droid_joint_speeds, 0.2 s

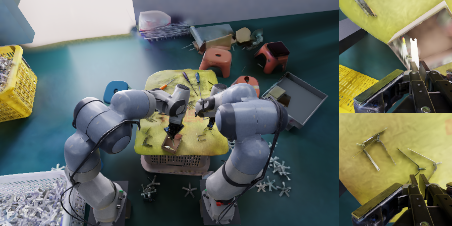R joints 20 7 -19 -147 3 142 114, 395 -305 49, -20 0 -98, 88 -44 -18, 11. L joints -43 16 -3 -121 -9 115 110, 303 -51 111, -37 16 -92, 44 -84 -32, 10. Camera -190 -26 1188, 52 -1 -85, -2 -100 0

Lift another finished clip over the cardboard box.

[0.02, 0.03, -0.09, -0.07, -0.23, 0.27, 1.26, 0.87, 0.00, 0.00, 0.00, 0.00, 0.00, 0.00, 0.00, 1.00]
